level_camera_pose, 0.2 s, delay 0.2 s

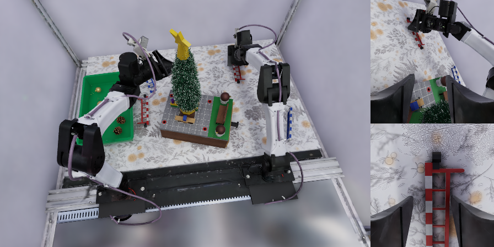R 254 858 810, -2 76 65, 100 0 3, 56. L -61 617 570, 69 13 71, 56 -72 -41, 47. Camera 881, -2 89 46, 100 2 0
R564714453498576565600500503056 L485654393569513571556428459047

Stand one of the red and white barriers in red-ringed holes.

R564715452499577564600499503056
